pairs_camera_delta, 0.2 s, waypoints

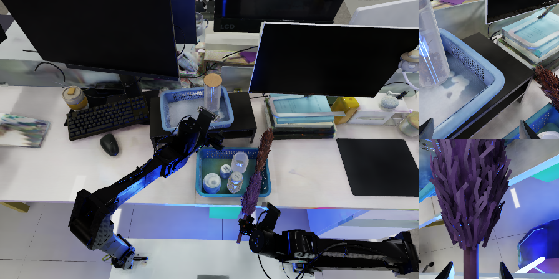R 121 289 849, -43 -10 90, 72 57 41, 38. L 11 -44 879, 52 -42 74, 82 50 -29, 71. Camera 953, 2 -52 -85

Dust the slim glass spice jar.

R: position x=-5 y=+0 z=+4 rotation rx=+0.4 ry=-0.6 rz=-0.2 grip=-38 | L: position x=+9 y=+32 z=-10 rotation rx=-0.3 ry=-0.7 rz=-0.8 grip=-1
